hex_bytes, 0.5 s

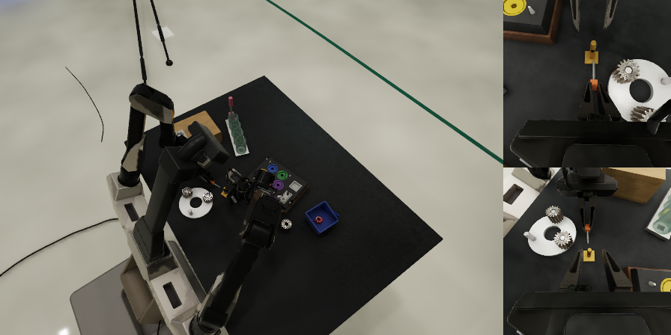R -103 963 537, -68 52 51, 61 1 79, 38. L -177 997 586, 61 65 -45, -59 -1 -81, 11. Camera 1038, -1 84 55, 100 1 0

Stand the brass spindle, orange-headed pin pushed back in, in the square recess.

7ED7988648548497C0A38800800800800800800FFF
